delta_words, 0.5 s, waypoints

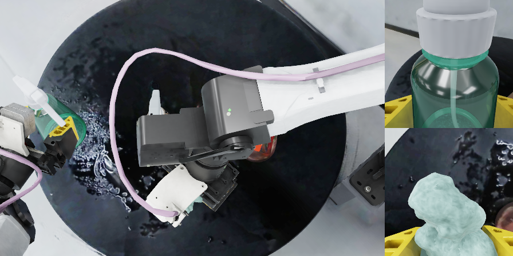R 4 593 141, -15 98 -15, -76 -2 65, 51. L -247 577 260, 37 19 91, 93 -6 -36, 63. Camera 721, 0 92 38, 100 0 0

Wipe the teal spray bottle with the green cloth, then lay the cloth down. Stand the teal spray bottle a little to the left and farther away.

R right 26 down 106 away 5 tipaway 9 ccw 4 tipright 9 close 40 L right 3 down 71 away 7 tipaway 2 ccw 1 tipleft 2 close 40
